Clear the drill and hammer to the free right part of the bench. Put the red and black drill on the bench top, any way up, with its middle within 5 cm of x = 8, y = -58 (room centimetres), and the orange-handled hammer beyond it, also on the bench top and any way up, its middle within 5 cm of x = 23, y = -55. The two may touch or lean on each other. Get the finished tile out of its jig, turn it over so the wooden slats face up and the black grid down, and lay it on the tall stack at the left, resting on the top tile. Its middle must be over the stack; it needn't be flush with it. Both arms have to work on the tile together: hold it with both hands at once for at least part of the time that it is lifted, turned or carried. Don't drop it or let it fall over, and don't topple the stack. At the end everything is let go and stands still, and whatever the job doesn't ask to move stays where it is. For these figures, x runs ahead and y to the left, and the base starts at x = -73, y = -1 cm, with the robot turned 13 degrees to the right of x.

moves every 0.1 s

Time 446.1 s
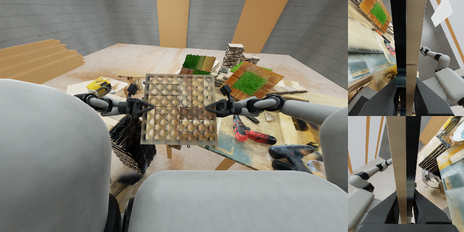C547 R532575332400501499501586551023e617536262 L477575333600501501501414449023e413522261

R498493504482500502490 L500495500481501499490
R498493504482500501490 L500495500481501499490e500505507
R498493503482501501490 L500495500481501499490e500505507
R498495502482501501490 L499497498481501498490
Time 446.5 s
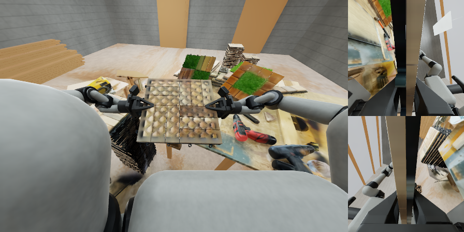C547 R532575332400501499501597526023e616537265 L477575333600501500501403474023e413524264

R499496502481500501490 L500498498480500498490
R499494504484500501490 L500495500484500499490
R498493505488501501490 L500493501487501499490
R498494504494501501490 L500494500493501499490
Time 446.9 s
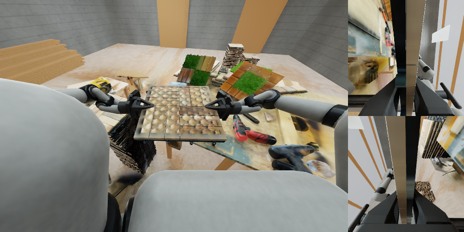C547 R532575332400501499501600504023e614538268 L477576333600501500501400496023e414525268

R499495504e498494503 L501495500
R499495503e498494502 L500495499
R499494503 L500495499
R499494503 L500495499
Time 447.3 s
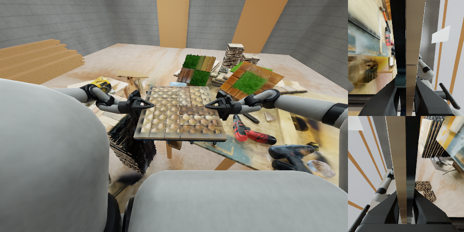C547 R532575332400501499501600503023e614537268 L477576333600502500502400497023e415525268

R499495503 L500495499
R499496502 L500495499
R499496502 L500495500
R499496501 L501495500 B502503505
R499497501 L501496500 B504506511
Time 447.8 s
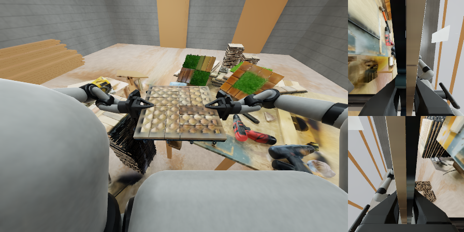C547 R532575332400501499501600503023e613537269 L476575333600501500501400496023e414525268

R500497502 L501497500 B506509515
R500497502 L501497500 B507512517
R499497501 L501497500 B508512518
R499497501 L501497499 B509512518
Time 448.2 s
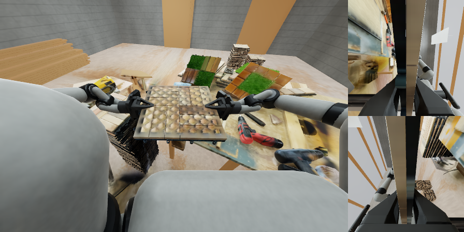C547 R536575335400501498501600503023e618537272 L480576336600501501501400496023e419526270

R499497501 L501497499 B509512518
R500497502 L501497500 B509512518
R500497502 L501497500 B509512518
R499497501 L501497500 B508512518
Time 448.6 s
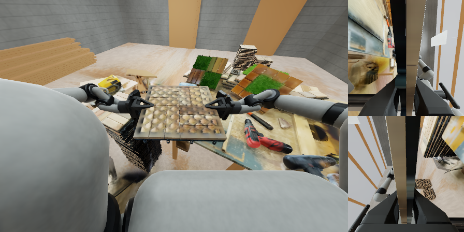C546 R535577333400501500501600503023e617538268 L480577334600501499501400496023e417527269

R499497501 L501497499 B508511518
R500497501 L501497499 B508511518
R500497501 L501497500 B509511518
R500498501 L501497499 B509512518
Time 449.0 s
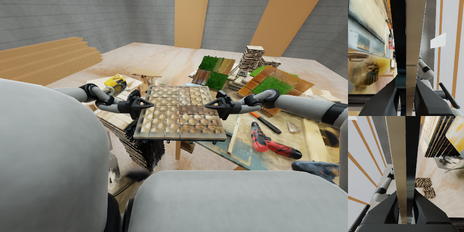C547 R532577335400501498501600503023e614539272 L476578335600501501501400496023e415528269

R500498501 L501497499 B509512518
R500497501 L501497500 B509512517
R500497501 L501497499 B509512517
R500498501 L501497499 B508512517
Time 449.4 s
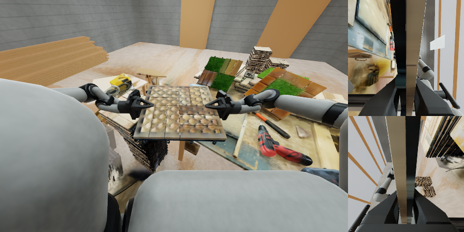C547 R532573336400501498501600503023e615535273 L477574337600501501501400496023e416524271

R500498501 L501497499 B508512518
R500497501 L501498499 B508512518
R500497501 L501498499 B508512518
R500498501 L501497500 B508512518
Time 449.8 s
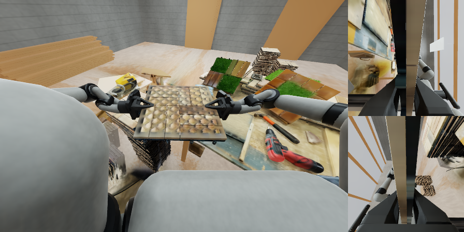C546 R534577339400501498501600503023e616539276 L478577340600501500501400496023e416527274

R500498502 L501497499 B508512518
R500498502 L501497499 B508512518
R500497501 L501497500 B507512518
R500498501 L501498499 B507512518
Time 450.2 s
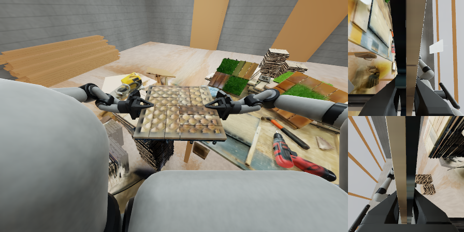C546 R532577336400501498501600503023e615539273 L477577337600501501501400496023e415527271

R500498501 L501498499 B507513518
R500498500 L501498499 B507513518
R500498500 L501498499 B505510512
R500498501 L501498499 B503506506
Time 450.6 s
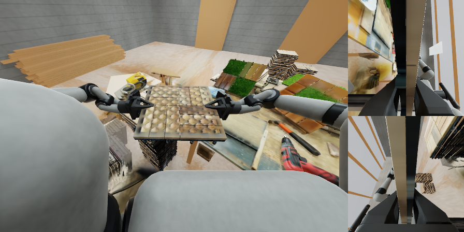C546 R535576334400501498501600503023e618538271 L480576335600501500501400496023e418526270

R500498501 L501498499
R500498501 L501498500
R500498501 L501498499
R500498500 L501498499
R500498500500500501540 L501498499
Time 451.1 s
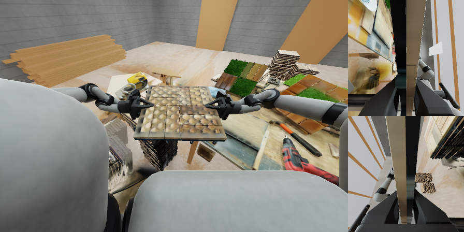C547 R536575335400500498500600503026e618537272 L480576336600501500501400496023e419526270

R500498501500500501540 L501498499
R500500500500500500535 L501498500
R501501499499500499514 L499497501
R502501499 L499497501
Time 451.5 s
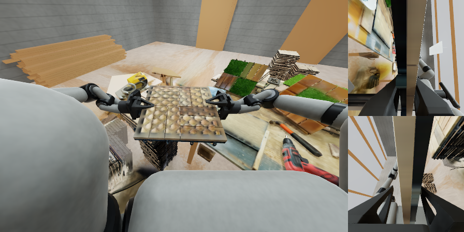C547 R535574335400499498499600504062e618538272 L481576336600501499501400496023e419526270

L499497501
L499498501
L499499501
R506500500
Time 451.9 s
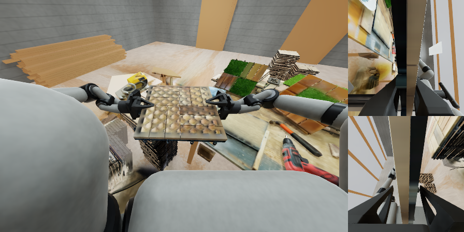C547 R535575336400499499499600503062e618537272 L481576336600501500501400496023e419526270

R512500500
R515499499
R516498499 L498499500500499500490
R516499498501500500500 L495499501500498500490
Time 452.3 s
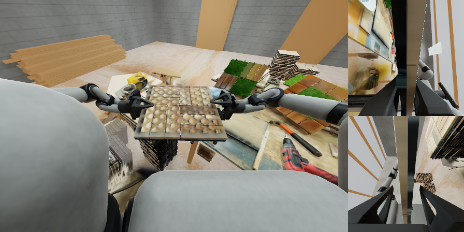C547 R541574336400500499500600504062e619537271 L481575336600500500500400497023e419526270

R516499498 L494500502500498500490
R516499497 L494500502500497500490
R516499497 L494500502
R517498498501500501500 L494500502501498501490
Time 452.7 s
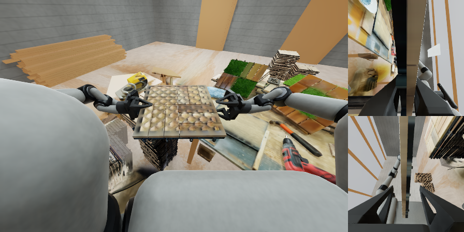C547 R547574335400500499500600506062e620535269 L479575336600499503499400498023e418526269

R514498498 L494501502501498501490
R513499496502500500500 L490501504501496500490
R513498495503500500500 L487502505501494500490
R514497495504500500500 L484502506500493500490
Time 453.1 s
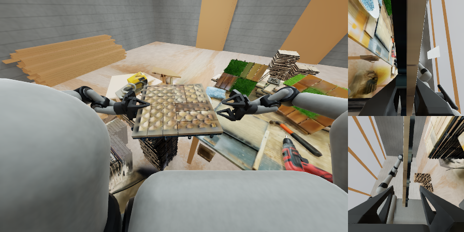C547 R552574334400500499500600509062e621534267 L475576338600499509499400497023e418525268

R513495495505500500500 L484502505500494501490
R513496495505500500500 L484503505500494501490
R513496495505500500500 L485502505501494501490
R509497496503500500500 L489502504501496501490
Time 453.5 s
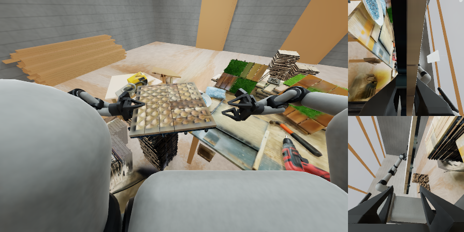C547 R557573333400500499500599515062e622531264 L469577339599499516499400498023e417525266

R506497497502500500500 L489503504501496501490
R504497497 L487503505500494500490
R504497497503499501500 L486503506500493500490
R504497497503500501500 L485504506501494501490
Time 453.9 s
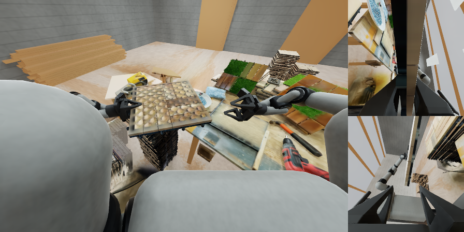C547 R559573332400500499500598518062e622530262 L465578341597498524498400498023e417525265

R504497497503500500500 L484505506501494502490
R504496497 L485505505500494501490
R504497497502499501500 L487503505500495500490
R502498498 L487505505501495501490
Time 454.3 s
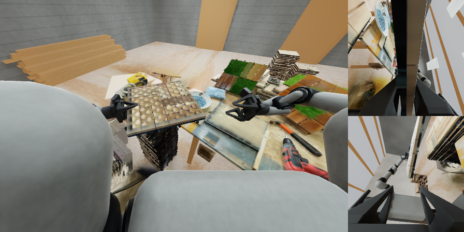C547 R561573331400500499500598520062e622529261 L460581343595498531498400499023e416526265

R500498499 L487506505501494501490
R500498499 L487505506501494501490
R500498499 L486507505500494501490
R500498499 L486508505500494501490
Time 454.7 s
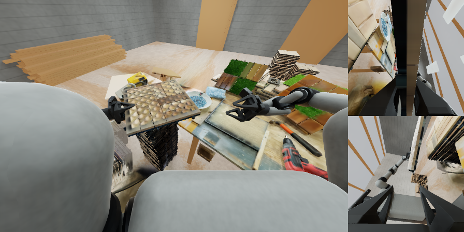C547 R561573331400499499499598520062e622529261 L455583345592497538497400498023e416527264

R500498499 L486508505500494502490
L486508505500494502490
L491505504500496502490
L491506503501497502490
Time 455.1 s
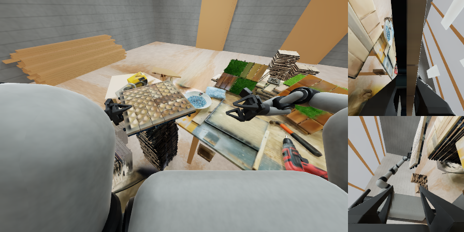C547 R561572331400499499499598521062e622529261 L451586346590497544498400499023e415528264

L490507504501496501490
L488509505500495501490
L488508506501495501490
L489508506501495501490
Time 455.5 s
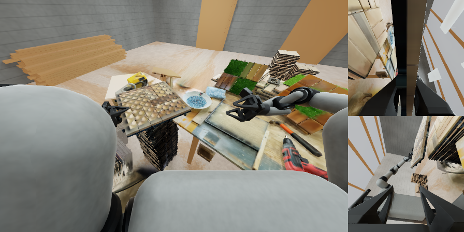C547 R561572331400499499499598521062e622529261 L446590347586498551498400499023e415529264

L490507507501495500490
L490507507501495501490
L492505506501496501490
L492505506501496501490
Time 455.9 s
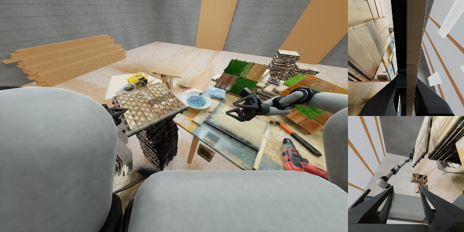C547 R561572331400499499499598521062e622529261 L442594349583497556498400499023e415532264

L492508506501496501490
L491509507500496501490
L491509507500496501490
L491507508501496501490
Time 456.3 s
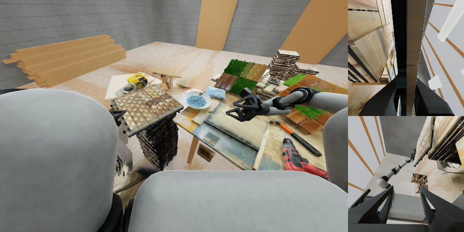C547 R561572331400499499499598521062e622529261 L438598350579498561497400500023e415534265

L491507508501495502490
L491508507501495502490
L492507506501496502490
L492509505501497501490
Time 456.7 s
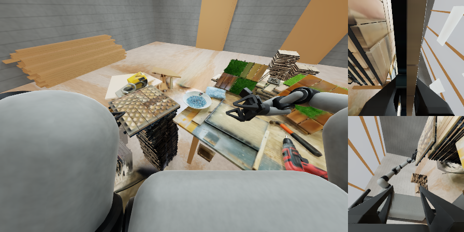C547 R561572331400499499499598521062e622529261 L435603352575498566498400500023e415537266

L492509507501497501490e498511500
L492507508501496501490e498511499
L494510505500496501490
L493513503499497502490
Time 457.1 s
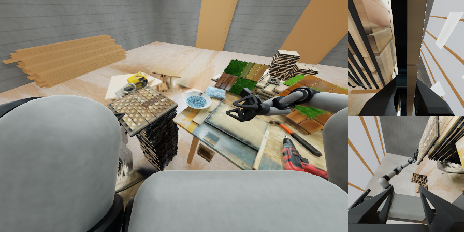C547 R561572331400499499499598521062e622529261 L432607353571497570496400500023e415542266

L491510505500497502490
L493505508501497502490
L496502507502498501490
L497502506501498501490
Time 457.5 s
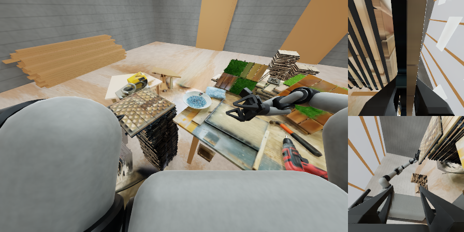C547 R561572331400499499499598521062e622529261 L430611355568498573497400500023e416545267

L496503505
L496504505501499502490
L497504504
L499503503501499502490
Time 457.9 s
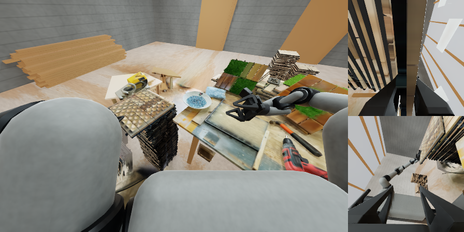C547 R561572331400499499499598521062e622529261 L428614355566498575497400500023e416547268

L499502504e498506497
L498500504e498506497
L500501501
L500504499
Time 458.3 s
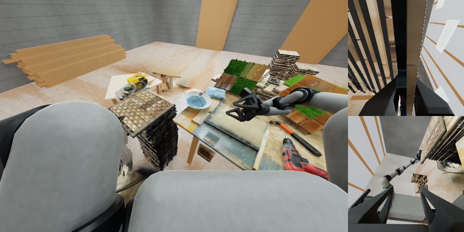C547 R561572331400499499499598521062e622529261 L428616356566497575497400499023e416550267

L500503500
L499501502
L501500503
L501500503
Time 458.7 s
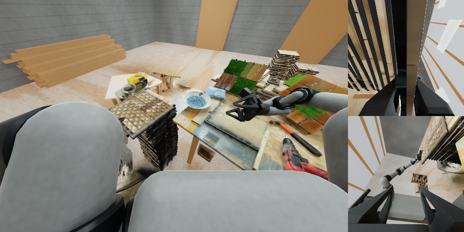C547 R561572331400499499499598521062e622529261 L428618356565498576498400500023e416551267

L500498503
L500499502
L500501501
L500502501
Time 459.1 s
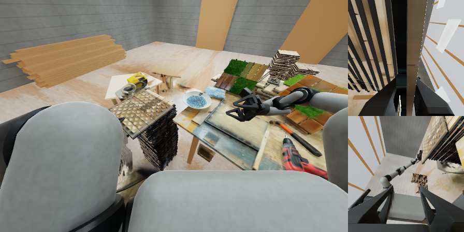C547 R561572331400499499499598521062e622529261 L427618356565497576498400499023e416552268

L501502501
L501503500e499505497
L501504500e499506497
L502504498
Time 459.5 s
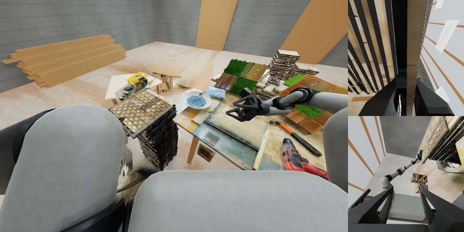C547 R561572331400499499499598521062e622529261 L427618357565496576497400497023e416554267

L503504497
L502504498
L503504498
L502503497
L502503498
L502503498
L501503498
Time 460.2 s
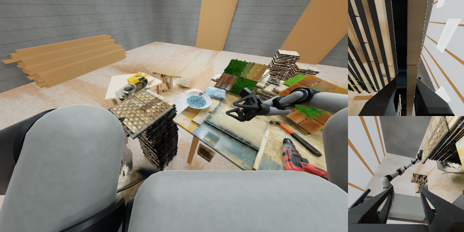C547 R561572331400499499499598521062e622528261 L427619357566497575498400498023e416554267

L501502498
L501502499
L501502499
L501502499
L501501499
L501501499
L501501499
hold
L501500499500500499527
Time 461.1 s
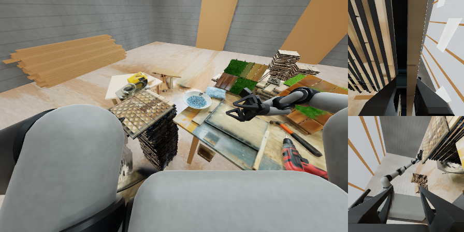C547 R561572331400499499499598521062e622529261 L427619357566498575498400498025e416554267

L501500499500500499527
L500499500501500500522
L496498500501499501505
L496498500
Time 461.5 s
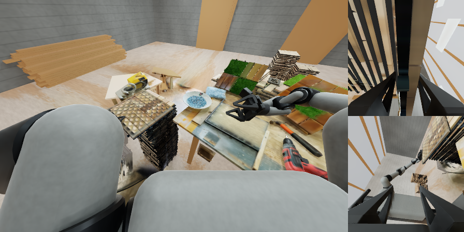C547 R561572331400499499499598521062e622529261 L429619357566496575497400498048e417554268

L498499500
L498499500
L493499494
L488499487
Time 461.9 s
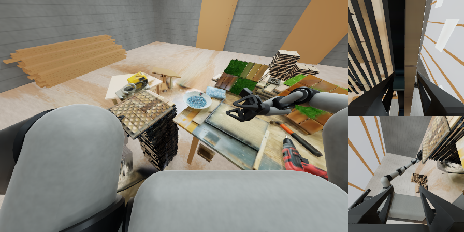C547 R561572331400499499499598521062e622529261 L427618357566495575497400496048e416554267

L482501481
L482503479
L486503481
L487503484
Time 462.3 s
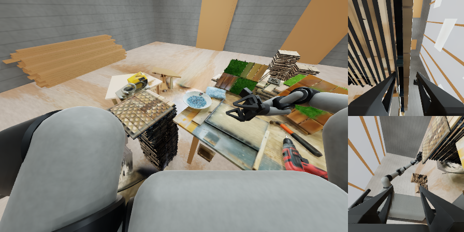C547 R561572331400499499499598521062e622529261 L422617350566494575497400495048e415552265

L489502487
L493503490
L495501491
L495501492
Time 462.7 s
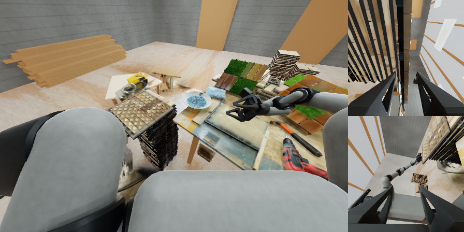C547 R561572331400499499499598521062e622529261 L419618347566495575497400496048e414552264

L494501493
L496502493
L496502493
L496501494
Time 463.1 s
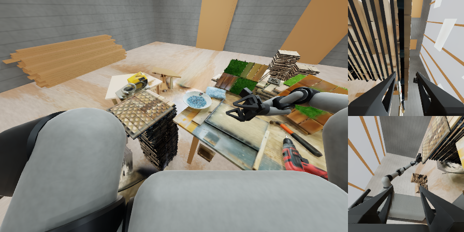C547 R561572331400499499499598521062e622529261 L418618345566495575497400496048e414552263

L495501494
L496501495
L497501496
L499501498
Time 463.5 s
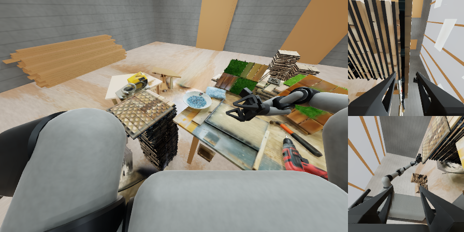C547 R561572331400499499499598521062e622529261 L417618344566495575497400496048e414552263

L499500498
L499500498
L499500498
hold
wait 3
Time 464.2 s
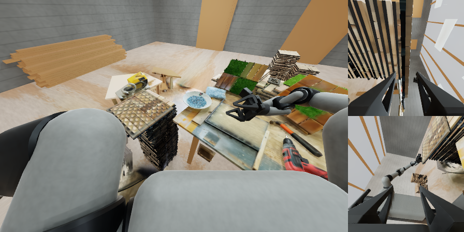C547 R561572331400499499499598521062e622529261 L417619344566495575497400497048e414552263

hold
hold
hold
hold
